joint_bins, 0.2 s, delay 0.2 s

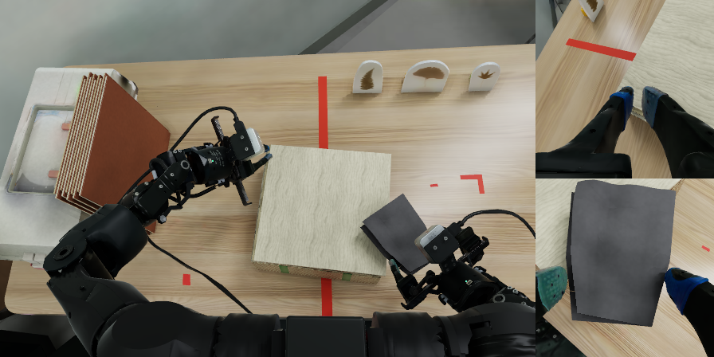R joints -16 71 -49 110 40 -11 7, 193 -154 126, 63 45 -64, 61 -79 5, 79. L joints -43 -44 70 66 -26 -31 -7, 371 96 144, 43 -70 -57, -90 -35 -25, 8. Camera 1 5 928, 37 10 -92, 2 -99 -11

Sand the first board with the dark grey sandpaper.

128 123 136 123 146 118 127 135 138 114 133 142 153 154 112 57
